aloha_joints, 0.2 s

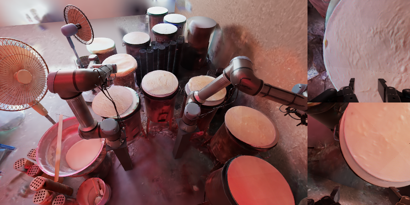R joints -30 -62 72 -100 -90 -40, -229 -964 962, 0 0 -100, 99 17 0, 87. L joints 82 -83 112 -115 -94 -82, 488 350 882, -7 -6 -100, -96 28 6, 44. Camera -548 115 1823, 62 -14 -77, -22 -98 0
[1.431, -1.456, 1.957, -2.012, -1.641, -1.428, 0.50, -0.520, -1.079, 1.254, -1.744, -1.578, -0.693, 0.99]

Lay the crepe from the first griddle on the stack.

[1.243, -1.387, 1.879, -2.050, -1.586, -1.522, 0.50, -0.520, -1.079, 1.254, -1.744, -1.578, -0.693, 1.00]
